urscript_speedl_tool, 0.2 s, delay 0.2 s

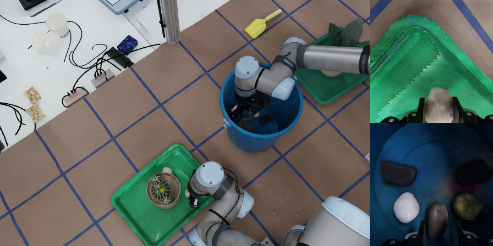R 172 1393 612, 6 99 -9, -77 -1 -64, 37. L -36 1406 293, -20 98 2, -7 1 -100, 37. Camera 1454, -4 93 38, 100 4 0

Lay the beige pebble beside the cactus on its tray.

speedl(in_tool([-0.001, -0.003, 0.031, 0.01, 0.00, 0.00]), a=5) # right
rq_move(150) # right
speedl(in_tool([0.002, 0.006, 0.025, 0.00, 0.00, 0.00]), a=5) # left
rq_move(255) # left
